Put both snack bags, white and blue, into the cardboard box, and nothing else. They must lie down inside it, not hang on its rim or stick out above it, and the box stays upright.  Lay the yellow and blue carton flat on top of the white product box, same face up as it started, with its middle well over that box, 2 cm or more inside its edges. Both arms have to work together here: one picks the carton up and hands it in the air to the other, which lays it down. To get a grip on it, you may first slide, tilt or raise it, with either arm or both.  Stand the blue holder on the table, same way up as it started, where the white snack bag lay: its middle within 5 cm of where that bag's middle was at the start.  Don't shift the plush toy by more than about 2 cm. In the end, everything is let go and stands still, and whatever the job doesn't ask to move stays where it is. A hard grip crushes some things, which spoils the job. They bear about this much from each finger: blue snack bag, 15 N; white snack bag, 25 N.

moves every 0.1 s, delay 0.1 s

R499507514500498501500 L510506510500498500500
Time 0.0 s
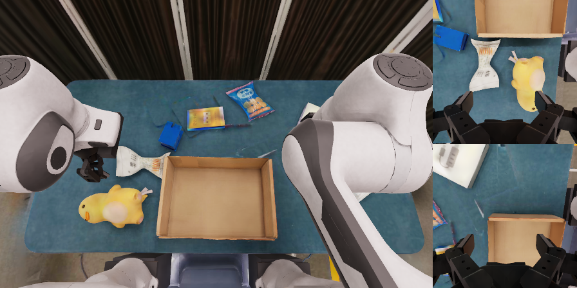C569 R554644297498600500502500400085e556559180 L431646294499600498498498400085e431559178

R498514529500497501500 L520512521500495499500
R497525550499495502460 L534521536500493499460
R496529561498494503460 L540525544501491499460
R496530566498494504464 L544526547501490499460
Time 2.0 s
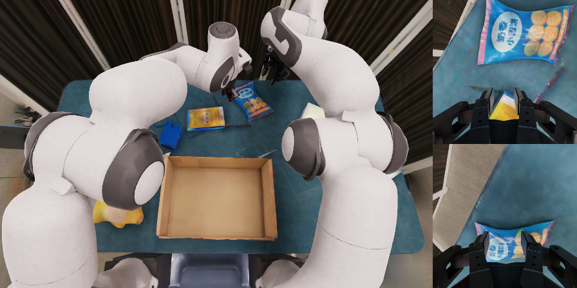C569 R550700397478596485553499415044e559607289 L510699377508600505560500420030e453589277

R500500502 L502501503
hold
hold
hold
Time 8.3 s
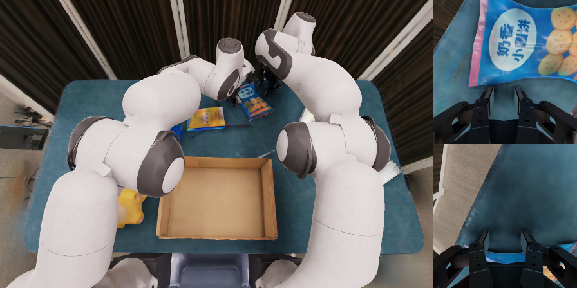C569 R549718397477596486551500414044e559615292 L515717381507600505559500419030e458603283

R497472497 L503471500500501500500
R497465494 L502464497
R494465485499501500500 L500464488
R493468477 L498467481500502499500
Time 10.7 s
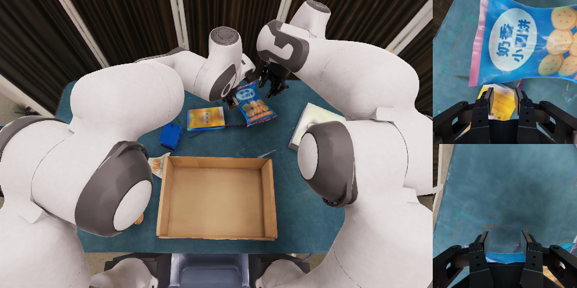C569 R545693376477596487546499411044e557581274 L510692363507600504553500415030e451577267

R488487459501504500500 L493486465502504497500
R486487450501504499500 L491485457502504497500
R485487446501504499500 L490486454501505497500
R485489445501504499500 L490487452501505497500
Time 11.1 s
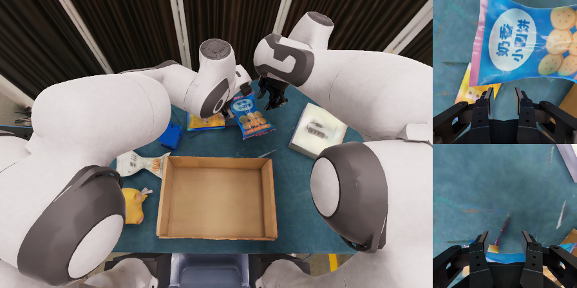C569 R541687359477597489541499409044e556568261 L505687347509599505548500412030e447567256

R485490446501505499500 L490487453501504497500
R485492445501505499500 L490489452501504498500
R485493445501504499500 L490490452501505498500
R485496445501504499500 L490493452501504498500
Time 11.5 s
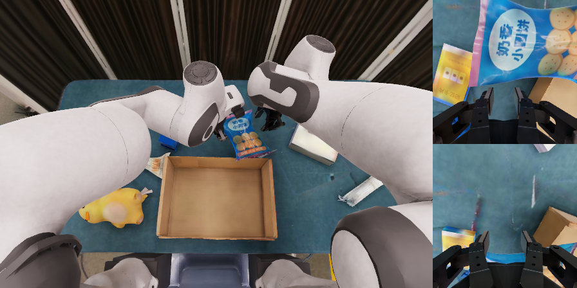C569 R536682333478597491534499406044e554557239 L499682325512599505541500409030e442557237

R484497446501504499500 L490495452501504498500
R484500446501504500500 L490498452501504498500
R485501446501504500500 L491500452501504498500
R485506448501503499500 L491504453501504498500
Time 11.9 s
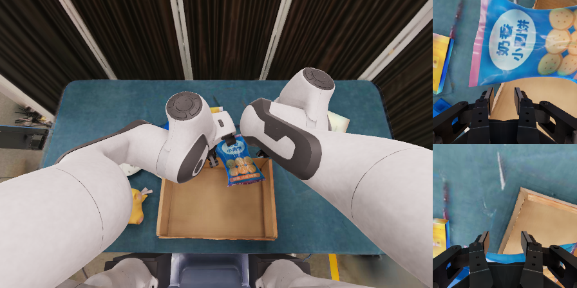C569 R532682314478597492528499404044e553553222 L495681307513599505537499407030e439553221

R485509451501503499500 L491507455501504498500
R486518457501503500500 L492515461501503499500
R488524461502503500500 L495522465501502499500
R492533475 L498532478
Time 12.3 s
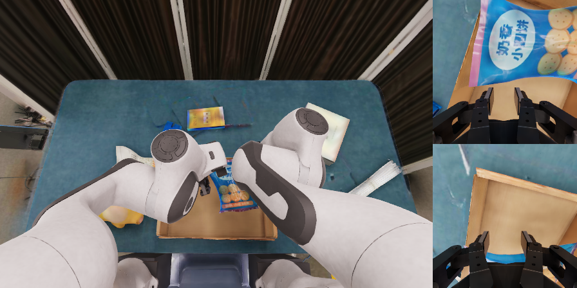C569 R527687294479598493524499403044e553552208 L490687289514599504532500405030e437552210

R493538487 L500537488501501499500
R496539498 L503538499
R497537501 L504535501
R497525502 L504524502
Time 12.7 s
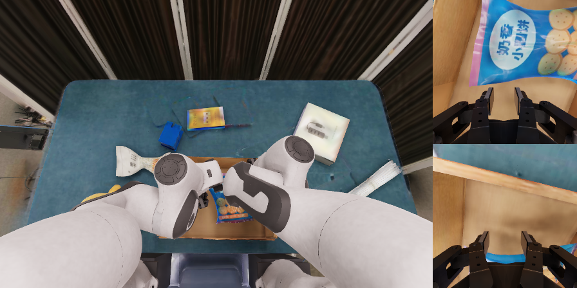C569 R526705288479598495522499403044e550553221 L489704284515599505531500405030e442554223

R496518502 L504517501
R496514502 L504513501
R497516501 L504515501
R497516501 L504514500
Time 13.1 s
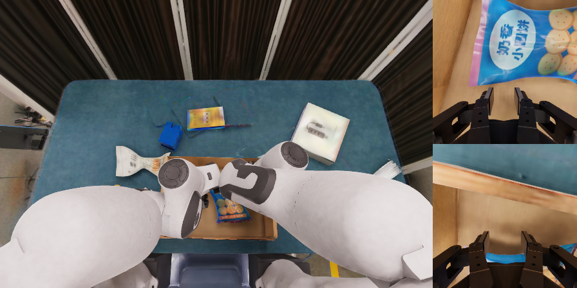C569 R526711288479598495522500403044e548555231 L489711284515599505531500405030e447556232

R496514501 L504513501
R500507502 L500506500
R503501502 L497501500
R507498502 L493498499
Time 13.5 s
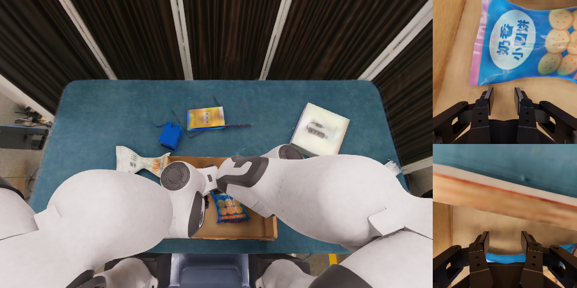C569 R526716288479598495522500403044e545557238 L489715284515599505531500405030e449559239

R511499502 L489498498
R509499501 L491500497
R505499501 L495500497
R501499501 L499500497
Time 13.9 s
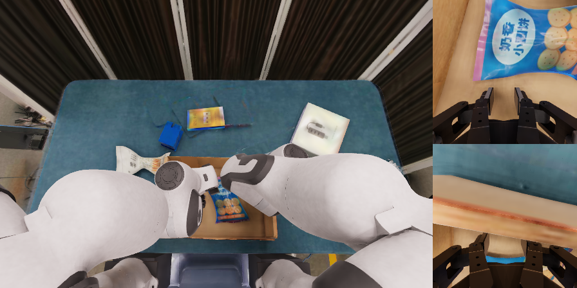C569 R529716288478598494523499403044e546557238 L486715284515599506531500405030e448558239

R502499501 L498500497
R502499501 L498500498
R502499501 L498500498
R502499501 L498500498
R502499501 L498500497
R502499501 L498500497
L498500498
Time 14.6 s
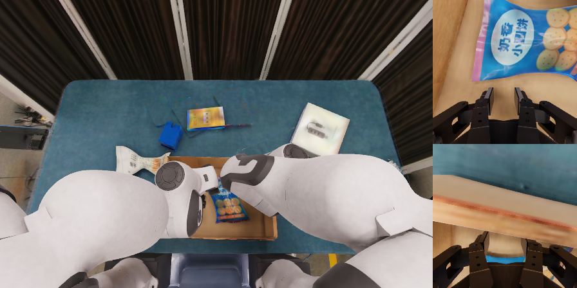C569 R529715289479598495523500403044e546557238 L486715284515599505531500405030e448558238

L498500498
L498500498
L498500498
R500485501 L498489499
R499471500 L498477499
R495450499500499500500 L495460501498499500500
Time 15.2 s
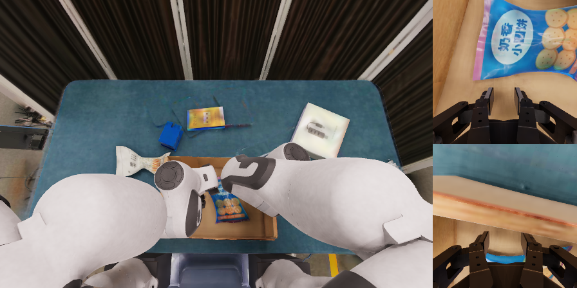C569 R529712289479598495523500403044e548556232 L486712284516599505531500405030e446557234

R493442499500497500500 L492453501497497500500
R485438502500494499460 L484451506495493501470
R477440503501491499460 L479455509493491501470
R461451506502485498460 L469466517488486502474
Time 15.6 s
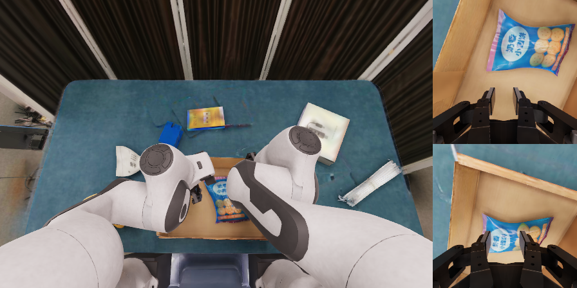C569 R524687290480598496530502405035e554552205 L482692286516599502538496408022e438552211

R452460507503481499470 L463474523485481501484
R441479509504478499479 L455489529483478502493
R439490511505476498490 L453500530482475502500
R435504512505476498500 L454510530482475502500
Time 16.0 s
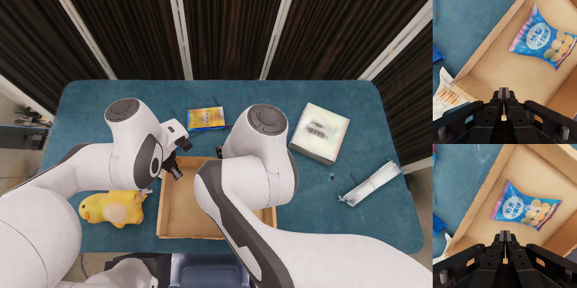C569 R503672292484599496558507419001e554553200 L466683296517597485565478427001e435553211

R435509513505476498500 L457511530483477501500
R437515511504477498500 L463511527484479501499
R437518510504477498499 L466511526484480501499
R438523509504478499499 L471511525485481501499
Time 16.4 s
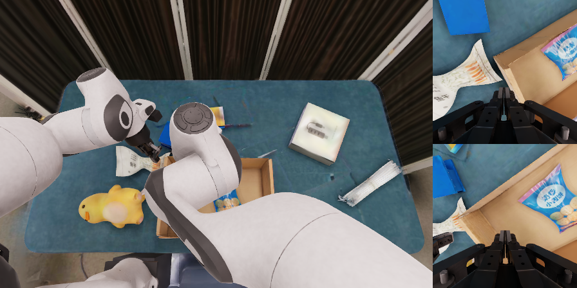C569 R475677296488599499583509446001e545553218 L448688308524592469586465462001e431555233

R440526508505479499499 L473511524486482501499
R441530507505479498499 L477511521488484501499
R442530506504480498499 L480512520489485501499
R449529506503483499499 L486510517490487501499
